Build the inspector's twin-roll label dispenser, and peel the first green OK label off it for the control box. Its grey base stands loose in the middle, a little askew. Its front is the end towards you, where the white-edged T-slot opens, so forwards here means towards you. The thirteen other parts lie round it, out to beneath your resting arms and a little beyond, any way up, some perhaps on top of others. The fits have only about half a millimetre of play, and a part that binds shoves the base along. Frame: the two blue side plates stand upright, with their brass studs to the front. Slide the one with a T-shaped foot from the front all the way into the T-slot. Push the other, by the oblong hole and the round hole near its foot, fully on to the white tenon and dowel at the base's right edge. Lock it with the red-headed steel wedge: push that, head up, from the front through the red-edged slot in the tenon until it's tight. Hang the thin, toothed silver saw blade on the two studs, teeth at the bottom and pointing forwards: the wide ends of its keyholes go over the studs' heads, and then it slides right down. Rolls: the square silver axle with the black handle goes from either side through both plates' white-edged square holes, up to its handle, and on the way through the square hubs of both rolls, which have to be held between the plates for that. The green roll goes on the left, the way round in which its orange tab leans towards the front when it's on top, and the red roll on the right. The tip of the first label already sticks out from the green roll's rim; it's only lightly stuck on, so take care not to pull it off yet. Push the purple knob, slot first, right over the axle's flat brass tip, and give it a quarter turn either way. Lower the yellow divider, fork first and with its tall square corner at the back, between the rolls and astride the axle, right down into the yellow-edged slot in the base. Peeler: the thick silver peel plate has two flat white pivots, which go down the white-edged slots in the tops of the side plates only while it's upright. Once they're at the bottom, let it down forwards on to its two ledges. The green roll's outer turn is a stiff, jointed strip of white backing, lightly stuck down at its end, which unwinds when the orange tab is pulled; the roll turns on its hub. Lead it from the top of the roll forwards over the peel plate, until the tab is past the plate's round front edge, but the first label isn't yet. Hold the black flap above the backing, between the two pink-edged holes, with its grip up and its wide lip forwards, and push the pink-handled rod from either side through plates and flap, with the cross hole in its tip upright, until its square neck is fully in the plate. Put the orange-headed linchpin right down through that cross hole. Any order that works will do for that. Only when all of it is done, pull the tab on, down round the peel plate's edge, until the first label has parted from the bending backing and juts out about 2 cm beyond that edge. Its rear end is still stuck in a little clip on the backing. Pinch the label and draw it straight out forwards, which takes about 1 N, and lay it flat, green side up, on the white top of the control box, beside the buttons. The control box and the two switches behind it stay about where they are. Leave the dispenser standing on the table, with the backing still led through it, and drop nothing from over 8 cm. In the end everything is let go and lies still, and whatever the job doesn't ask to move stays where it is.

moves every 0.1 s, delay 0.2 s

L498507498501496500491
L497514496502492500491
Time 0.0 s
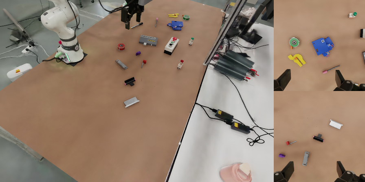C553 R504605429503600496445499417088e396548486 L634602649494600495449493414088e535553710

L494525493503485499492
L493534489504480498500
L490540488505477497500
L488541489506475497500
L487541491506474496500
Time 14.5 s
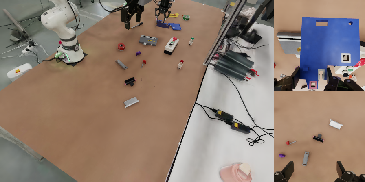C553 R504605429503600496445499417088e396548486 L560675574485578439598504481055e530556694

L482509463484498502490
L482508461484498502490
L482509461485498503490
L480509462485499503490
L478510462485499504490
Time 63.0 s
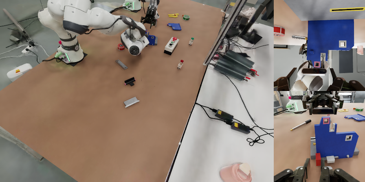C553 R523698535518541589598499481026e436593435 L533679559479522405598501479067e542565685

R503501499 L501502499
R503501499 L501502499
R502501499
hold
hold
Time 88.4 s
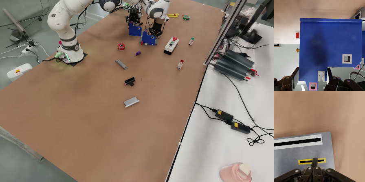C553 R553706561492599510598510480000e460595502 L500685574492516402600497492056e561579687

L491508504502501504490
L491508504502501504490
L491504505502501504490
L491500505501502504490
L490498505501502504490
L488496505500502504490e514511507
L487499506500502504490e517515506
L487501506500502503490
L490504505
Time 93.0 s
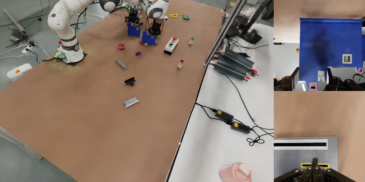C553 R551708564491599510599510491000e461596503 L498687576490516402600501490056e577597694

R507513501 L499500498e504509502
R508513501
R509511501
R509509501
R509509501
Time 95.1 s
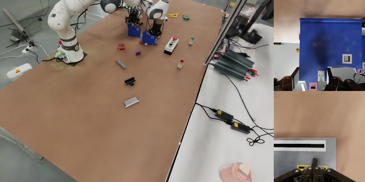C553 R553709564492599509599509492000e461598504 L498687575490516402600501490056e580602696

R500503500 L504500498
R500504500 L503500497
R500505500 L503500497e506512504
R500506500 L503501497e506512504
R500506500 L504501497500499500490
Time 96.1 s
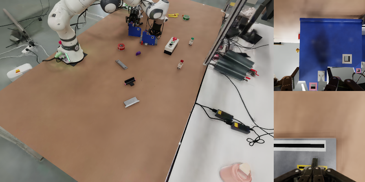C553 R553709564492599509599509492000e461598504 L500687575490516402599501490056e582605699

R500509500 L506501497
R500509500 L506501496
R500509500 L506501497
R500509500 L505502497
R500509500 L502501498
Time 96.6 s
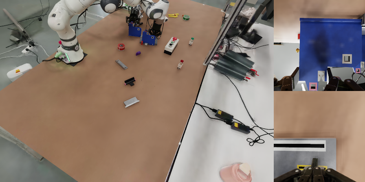C553 R553709564492599509599509492000e461598504 L501687575490516402600501490056e583607700

R500509500
R500509500 L497501500
R500509500 L497501500
R500509500 L497501500
R500509500 L497501500
R500509500 L497501500
R500509500 L497501500
R500509500 L497501500
R500509500 L497501500
R500509500 L498501500
R500509500
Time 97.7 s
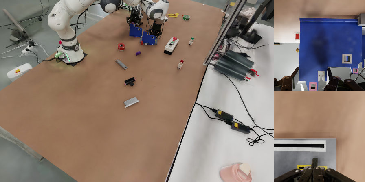C553 R553709564492599509599509492000e461598504 L501687575491516402600501491055e583608700

R500509500
R500509500
R500509500
R500509500 L503501500
R500509500 L505501500499500499490
R500509500 L506501500
R500509500 L508501500
R500509500 L511500499
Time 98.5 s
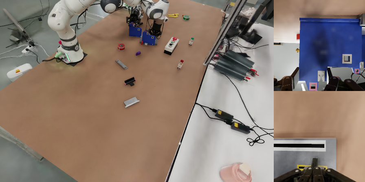C553 R553709564492599509599509492000e461598504 L501687575490516402599500490055e583608700

R500509500 L513500499e504504508
R500509500 L515500498e504504510
R500509500 L518500498
R500509500 L520500497
R500509500 L519500498
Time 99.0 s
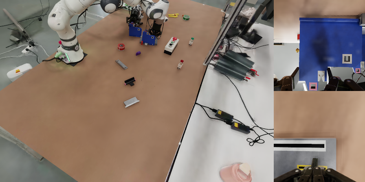C553 R553709564492599509599509492000e461598504 L502688575489515402599499489055e583608701

R500509500 L519500499
R500509500 L522500498
R500509500 L523500497
R500509500 L525500497500497501490
R500509500 L527500496500497501490
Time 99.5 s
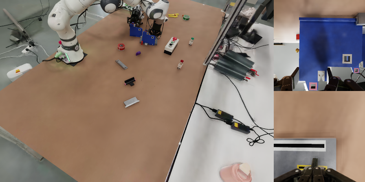C553 R553709564492599509599509492000e461598504 L502688575488515402599499488055e584608702

R499509500 L528500496500497500490
R499509500 L527500496500496500490
R499509500 L526501495500496500490
R499509500 L526501495500496500490
R499509500 L526501495500496500490
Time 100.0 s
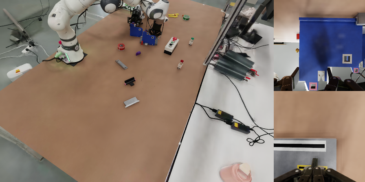C553 R553709564492599509599509492000e461598504 L503687575487514402599499487055e584608703

R499509500 L526501495500496500490
R499509500 L526501495500495500490
R498509501 L524501496501496499490
R497509501 L520501497501496499490
R497509501 L516501498501497499490
R497509501 L516501499501497499490
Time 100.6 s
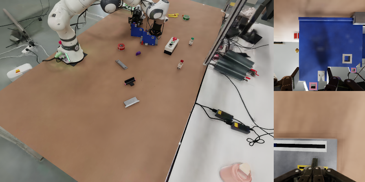C553 R553710564492599509599509492000e461598504 L505687574488514402599500488055e584608704

R497509501 L515501499501497500490
R497509501 L515501499501497500490
R497509501 L514501499501497499490
R497509501 L512501500
R497509501 L509502500
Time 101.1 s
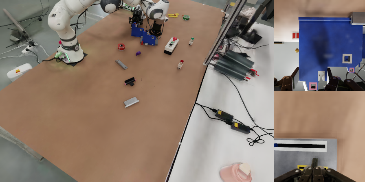C553 R553710564492599509599509492000e461598504 L507687574489514402599500489055e584608704

R497509501 L506502501
R497509501 L504502501
R497509501 L503502501
R497509501 L503502501
R497509501 L503502501
R497509501 L503502501
R497509501 L503502501
R497509501 L503502501
R497509501 L503502501
R497509501 L503502501
R497509501 L503502501
R497509501 L502501501501499500514
R497509501 L502501501501499500511
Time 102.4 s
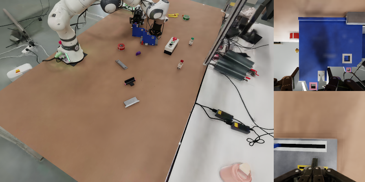C553 R553710564492599509599508492000e461598504 L509687574490514402599499490055e585608705

R497509501 L502500508501499500512
R497509501 L502498515501500500508
R497509501 L493496521
R497509501 L483496520500503502500
R497509501 L477495520501505501500
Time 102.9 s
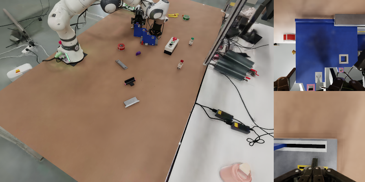C553 R553710564492599509599508492000e461598504 L515688575495516401600498494067e585608708

R497509501 L474496518501505501500
R497509501 L474496517502506501500
R497509501 L474496517503506501500
R497509501 L474496518503506501500
R497509501 L475495518503506500500
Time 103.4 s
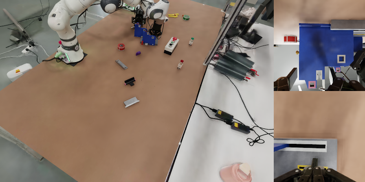C553 R553710564492599509599508492000e461598504 L515689579494518402600498494067e586608712

R497509501 L475494516503506500500
R497509501 L476493514502506500500
R497509501 L477492512501506500500
R497509501 L478492511501506500500
R497509501 L478493510501505500500
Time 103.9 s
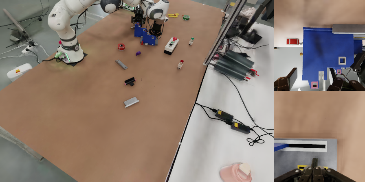C553 R553710564492599509599508492000e461598504 L514690581494520402600498494067e586608713

R497509501 L478493510500505500500
R497509501 L482494508500505500500
R497509501 L489496505500503500500
R497509501 L496498501
R497509501
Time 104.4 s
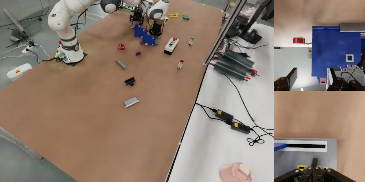C553 R553710564492599509599508492000e461598504 L508688584490521403599499490067e585605713

R497509501 L502500497
R497509501 L502500497
R497509501 L502499497
R497509501 L502500498
R497509501 L502500498
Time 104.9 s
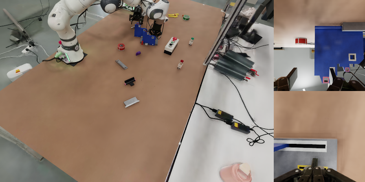C553 R553710564492599509599508492000e461598504 L508688584489521403599498488067e584601711

R497509501
R497509501
R497509501
R497509501
R497509501 L496507501505501500460
R497509501 L491513504511503499460
R497509501 L486517507516505498460
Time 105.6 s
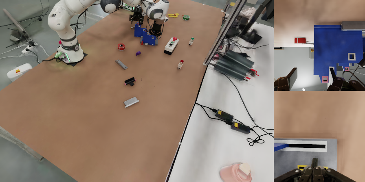C553 R553710564492599509599508492000e461598504 L509688584490521403599499489066e583600710

R497509501 L482517507518507496460
R497509501 L481516507518509495468e406388440
R497509501 L481516508519510493474
R497509501 L483513507519510491488e327361430
R497509501 L487505501518509488500e328384446
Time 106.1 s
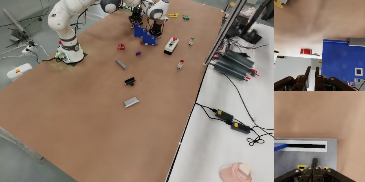C553 R553710564492599509599508492000e461598504 L502698588483540410599507484001e571589702

R497509501 L491493490515506488500e339415466
R497509501 L493489485513502490500
R497509501 L496496485512498493500
R497509501 L501509487512495495500e415493486
R497509501 L505521488513493496500e424505481
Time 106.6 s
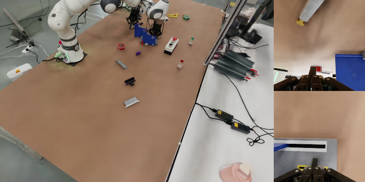C553 R553710564492599509599508492000e461598504 L495700587479558421597503476000e526560683

R497509501 L506525488513493496500e427512479
R497509501 L505522489511493496500e438512482
R497509501 L503521489511494495500e444515482
R497509501 L503522489510495495500e454516482
R497509501 L506524490509496494500
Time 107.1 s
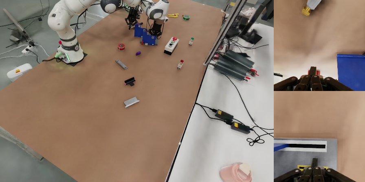C553 R553710564492599509599508492000e461598504 L494702584484565426598505483000e505559681

R497509501 L512524493508496494500
R497509501 L517524494507496494500
R497509501 L518523494507496494500
R497509501 L516519496506496495500
R497509501 L514516498505497495500e482512489
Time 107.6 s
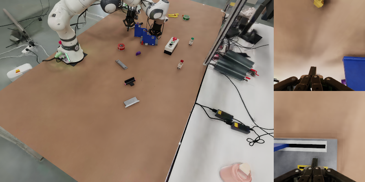C553 R553710564492599509599508492000e461598504 L492706580487570430599504486000e494562678

R497509501 L513514500504498495500e484510492
R497509501 L512514502504499495500
R497509501 L512513502504499495500
R497509501 L514512502504499495500
R497509501 L513511500503499496500
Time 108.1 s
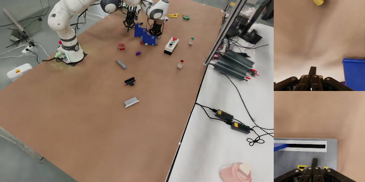C553 R553710564492599509599508492000e461598504 L492707580489571431599504488000e491563677

R497509501 L508508500502500497500
R497509501 L503505500
R497509501
R497509501
R497509501 L499497501
